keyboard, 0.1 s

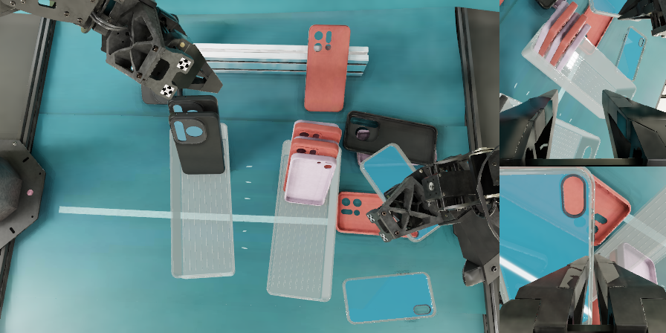R 204 664 131, -18 98 5, -82 -12 -55, 2. L -61 459 248, 71 70 -8, 41 -50 -76, 33. Camera 790, -2 96 28, 100 2 0

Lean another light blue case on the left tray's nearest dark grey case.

R> a2 r3 w3 e3 j1 x2 L> a5 r6 w12 k1 q2
